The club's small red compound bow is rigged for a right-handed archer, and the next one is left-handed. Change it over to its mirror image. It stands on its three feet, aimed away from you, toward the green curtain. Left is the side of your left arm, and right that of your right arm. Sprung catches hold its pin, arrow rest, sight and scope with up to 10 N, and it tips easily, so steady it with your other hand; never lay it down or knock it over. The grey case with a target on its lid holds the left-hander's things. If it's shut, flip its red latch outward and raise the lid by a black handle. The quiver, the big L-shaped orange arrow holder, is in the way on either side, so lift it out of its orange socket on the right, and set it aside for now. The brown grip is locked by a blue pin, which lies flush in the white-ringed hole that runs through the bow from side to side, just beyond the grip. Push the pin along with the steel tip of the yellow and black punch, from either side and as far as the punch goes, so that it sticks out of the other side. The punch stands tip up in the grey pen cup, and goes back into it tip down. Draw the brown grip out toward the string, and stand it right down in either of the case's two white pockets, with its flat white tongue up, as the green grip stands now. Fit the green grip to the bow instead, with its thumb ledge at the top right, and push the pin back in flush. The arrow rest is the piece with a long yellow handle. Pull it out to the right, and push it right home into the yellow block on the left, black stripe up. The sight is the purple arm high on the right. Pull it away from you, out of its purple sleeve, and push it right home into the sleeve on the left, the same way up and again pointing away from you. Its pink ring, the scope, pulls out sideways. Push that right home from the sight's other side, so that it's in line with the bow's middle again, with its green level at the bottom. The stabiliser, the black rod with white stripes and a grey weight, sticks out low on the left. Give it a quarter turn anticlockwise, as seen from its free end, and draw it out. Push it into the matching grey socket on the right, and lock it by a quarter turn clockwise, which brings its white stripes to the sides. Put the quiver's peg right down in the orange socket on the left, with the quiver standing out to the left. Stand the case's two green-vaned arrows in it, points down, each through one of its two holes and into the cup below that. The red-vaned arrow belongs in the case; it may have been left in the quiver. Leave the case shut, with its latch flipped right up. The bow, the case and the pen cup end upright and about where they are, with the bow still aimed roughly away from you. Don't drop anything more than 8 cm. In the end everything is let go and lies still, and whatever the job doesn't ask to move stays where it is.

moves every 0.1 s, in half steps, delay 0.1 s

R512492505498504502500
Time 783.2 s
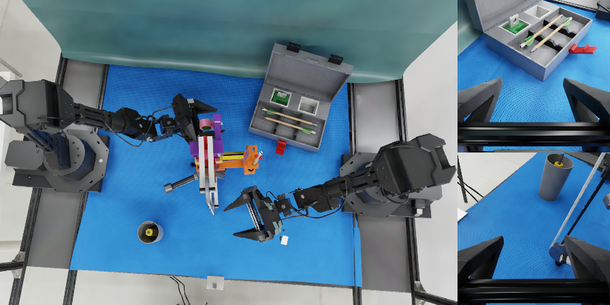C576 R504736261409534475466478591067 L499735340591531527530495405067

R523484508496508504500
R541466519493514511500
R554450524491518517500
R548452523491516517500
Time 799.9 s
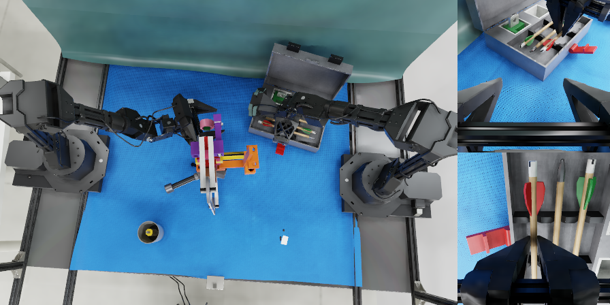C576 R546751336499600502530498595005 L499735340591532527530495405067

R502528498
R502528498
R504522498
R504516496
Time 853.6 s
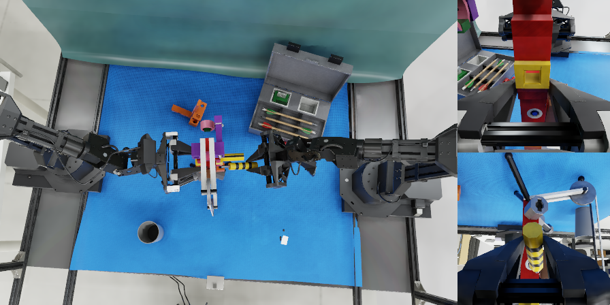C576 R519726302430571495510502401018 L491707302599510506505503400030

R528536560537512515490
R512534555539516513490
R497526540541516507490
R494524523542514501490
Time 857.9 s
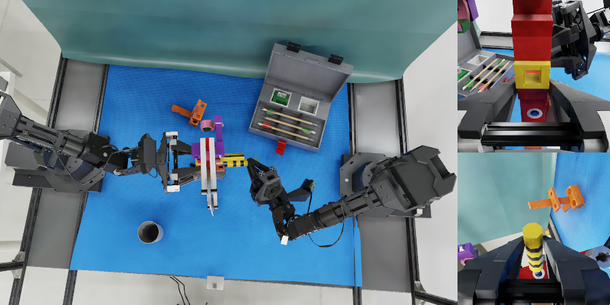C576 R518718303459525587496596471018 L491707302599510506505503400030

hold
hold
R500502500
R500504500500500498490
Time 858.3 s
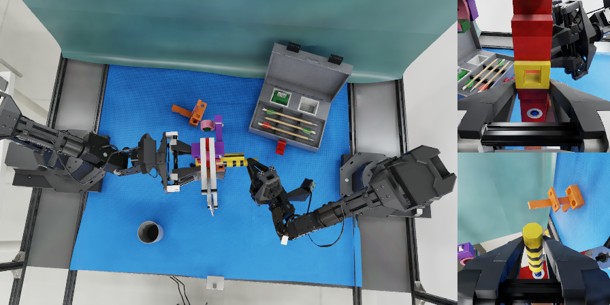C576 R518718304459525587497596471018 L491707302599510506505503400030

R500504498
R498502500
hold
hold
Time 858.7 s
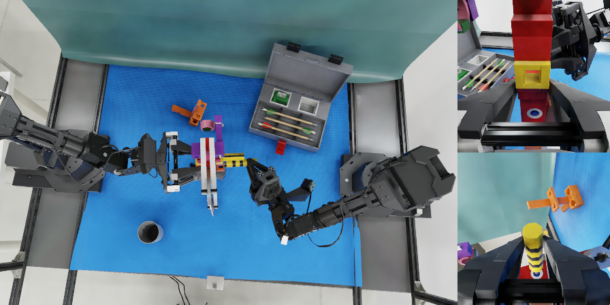C576 R518718303459525587498596471018 L491707302599510506505503400030

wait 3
R500500500
R498500500
R496500500
R496500500
R494502498
R494500498
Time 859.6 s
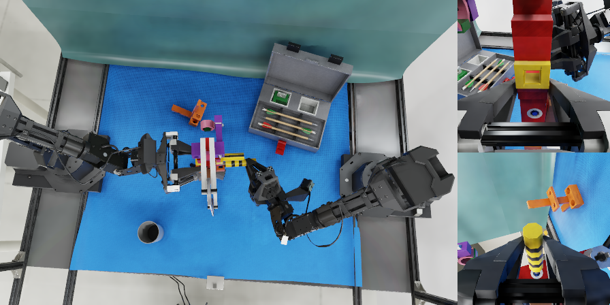C576 R517718303459526587498596471018 L491707302599510506505503400030

R494500498
R490498499
R488498499
R488498499
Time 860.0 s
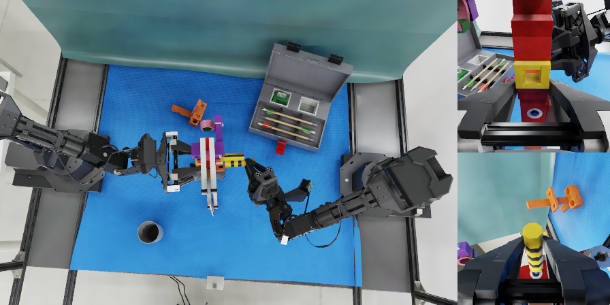C576 R517719303459526588498596471018 L491707302599510506506503400030

R488498497
R486498499
R486498499
R486498499
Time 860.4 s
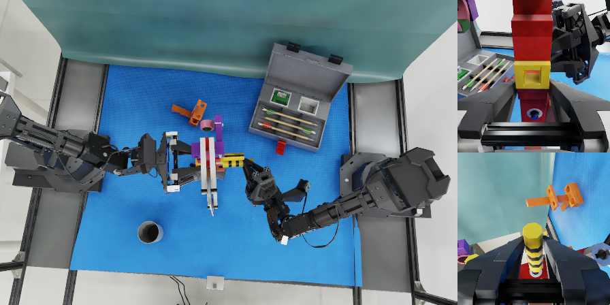C576 R515719303459526588498596471018 L491707302599510506506503400030

R486498499
R486498497
R486498499
R486498499
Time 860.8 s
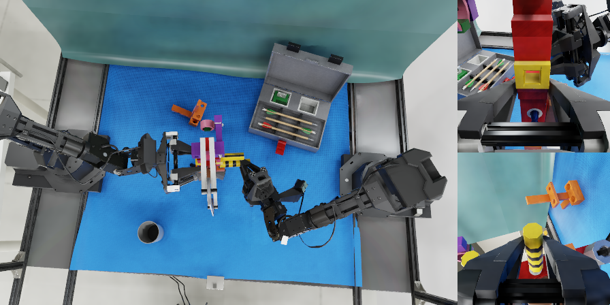C576 R513719303459526588498596471018 L491707302599510506506503400030

R486498497
R486498499
R486498499
R488498499
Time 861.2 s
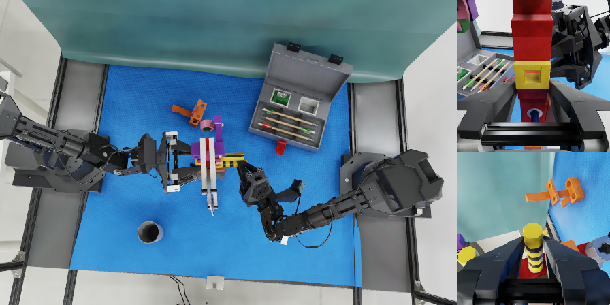C576 R511719303459526588498596471018 L491707302599510506506503400030

R490498499
R490498499
R490498499
R492498499
R490498499
R490498499
R490498499
R490498499
R506500500500498500490
R520500501500500500490
R536500503
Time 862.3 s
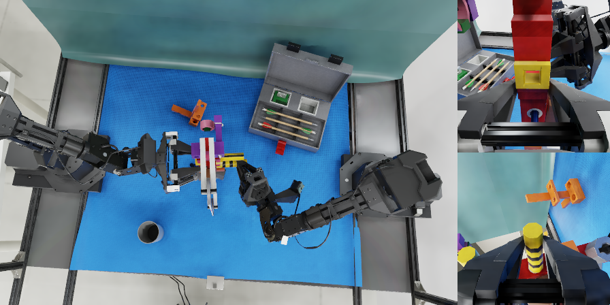C576 R511719303460526588498596471018 L491707302599510506505503400030

R554500502
R560496500502500498490
R560490498
R554464476512494493490
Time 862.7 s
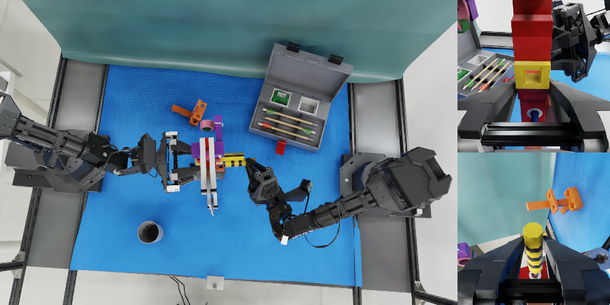C576 R518719304461526588499596472018 L491707302599510506505503400030

R549436456521486488490
R544420439529480484490
R539412435531478482490
R527416436529474480490
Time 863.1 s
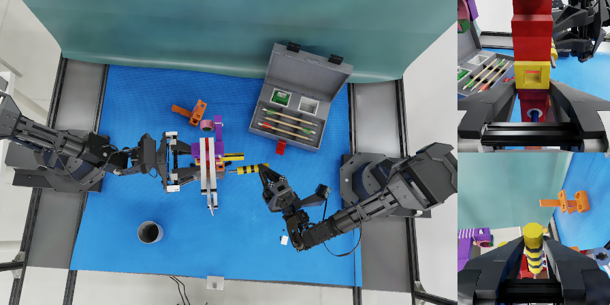C576 R525709297456518588510598485018 L491707302599510506505503400030

R515424437529472480490
R497432436525468480490
R487436433523466480490
R473436428521464482490
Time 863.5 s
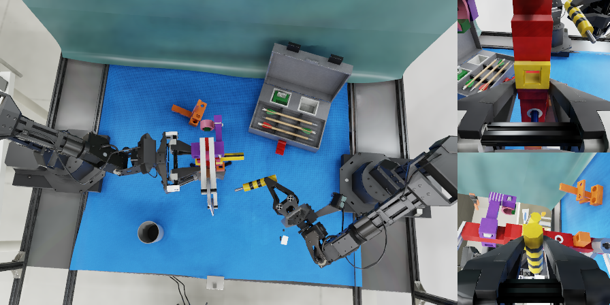C576 R527696286444511582526596505018 L491707302599510506506503400030

R463436427519464483490
R454436421515462483490
R450434419513462483490
R444428416513462481490
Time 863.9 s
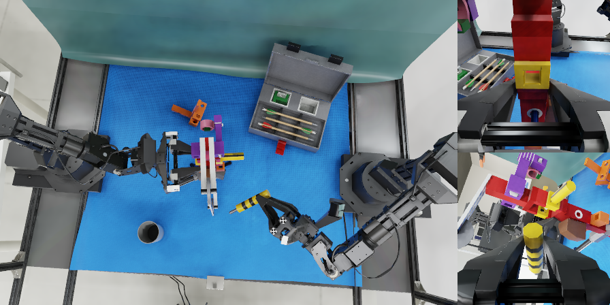C576 R520687274430511570537590523018 L491707302599510506506503400030

R439422412511462481490
R435416412507462479490
R431416411504460478490
R422420415503460480490
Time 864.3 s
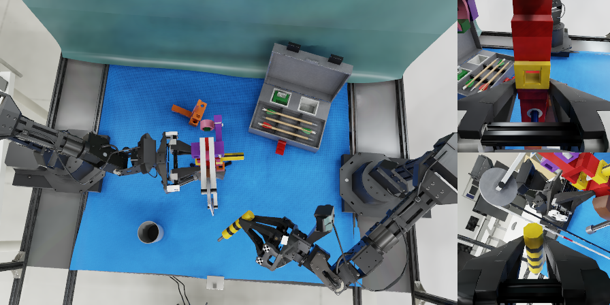C576 R509674260418518554543581539018 L491707302599510506506503400030

R414422422501462480490
R415442440501466484490
R420460452503470490490
R425470461506474494490
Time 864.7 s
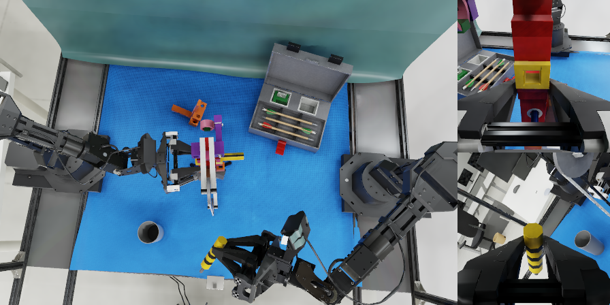C576 R494663248411528536544573552018 L491707302599510506506503400030

R424488471510476495490
R422500480514476497490
R425508487516480497490
R429518495520482499490
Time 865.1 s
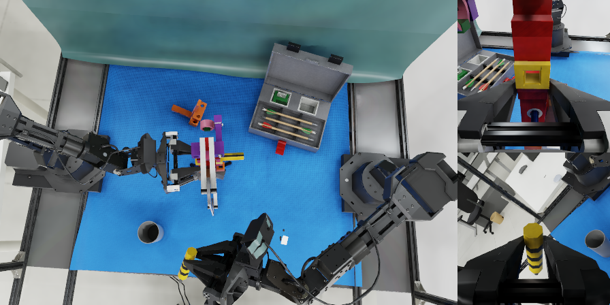C576 R480664244408530526540565565018 L491707302599510506506503400030

R432526499520484501490
R434528503522484500490
R438532509522486500490
R443536512522486500490
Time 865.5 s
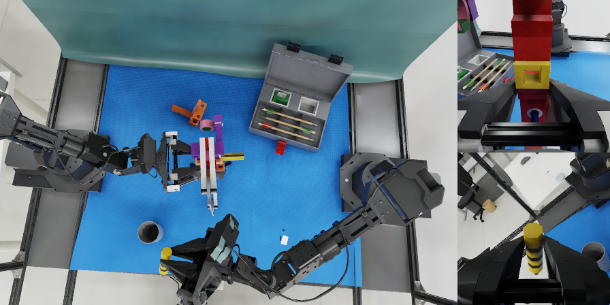C576 R468672244407530522535553577018 L491707302599510506506503400030

R447538512522486500490
R451542514524486500490
R455544515524486500490
R457544515524486498490
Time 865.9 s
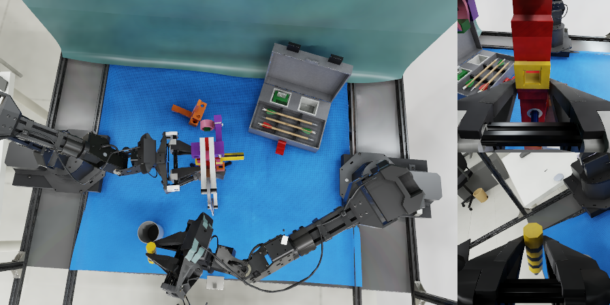C576 R459683247407530519530538587018 L491707302599510506506503400030

R473528510514490499490
R475534512514490497490
R475538512516488497490
R469556514520486495490
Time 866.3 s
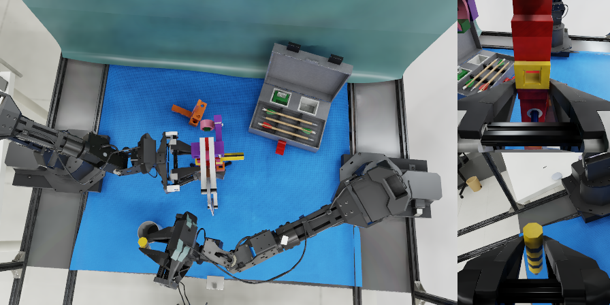C576 R453692249406531517526526593018 L491707302599510506506503400030

R479536514514490497490
R483540515512490497490
R487542511514490495490
R487546513514490495490
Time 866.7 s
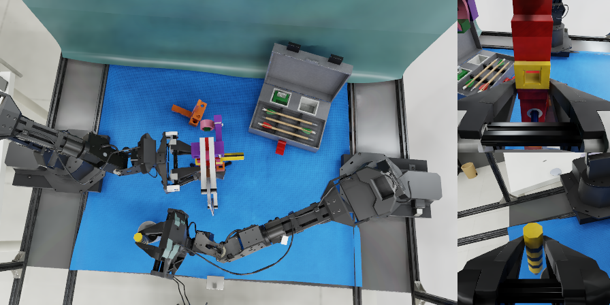C576 R448702252407532515521515597018 L491707302599510506506503400030

R489538513510490495490
R493524509508492497490
R496516506506494498490
R498512504504496498490
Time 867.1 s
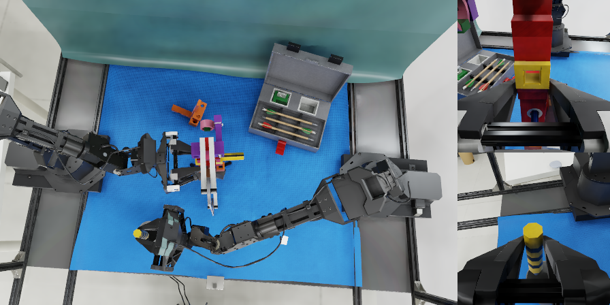C576 R446710254407535513516506598018 L491707302599510506506503400030

R498510500502496498490
R498508504500496500490
R500504502500496500490
R500504504
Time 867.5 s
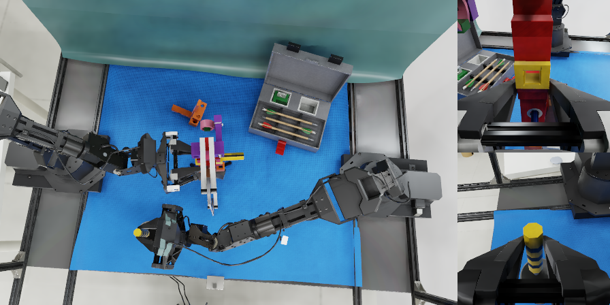C576 R445714255407536512514502599018 L491707302599510506506503400030

R500504504500496500490
hold
R502496500
R502492498
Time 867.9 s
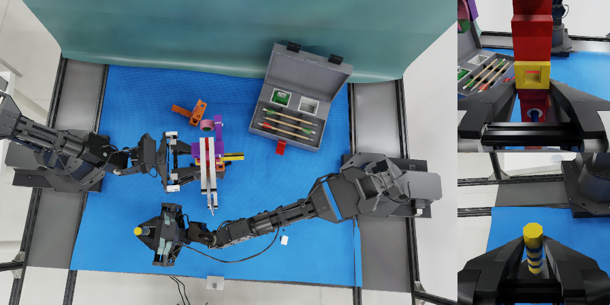C576 R445716256407536511512500599018 L491707302599510506506503400030

R502490496
R504488498
R504486498
R504486498
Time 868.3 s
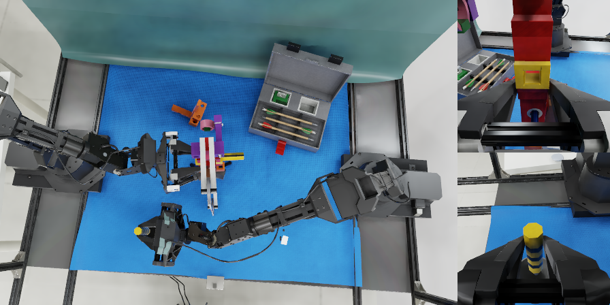C576 R445717256408537511512500599018 L491707302599510506506503400030

R502482498
R502482498
R502482500
R502482500
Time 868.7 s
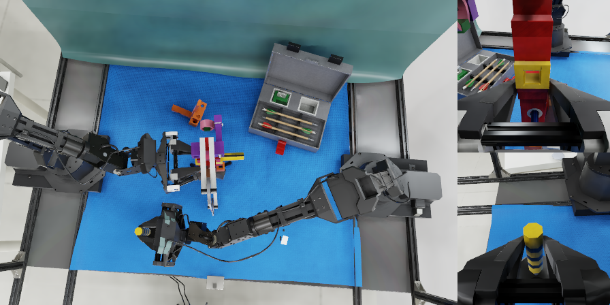C576 R445717256408537511512501599018 L491707302599510506506503400030

R500488498
R500494500
hold
hold
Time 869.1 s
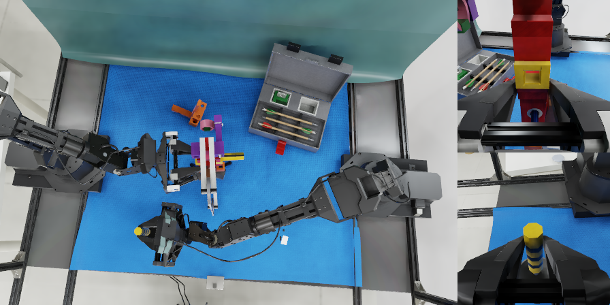C576 R445715256407536510512502599018 L491707302599510506506503400030

hold
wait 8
R498508498
R496516498502500502490
R496536496
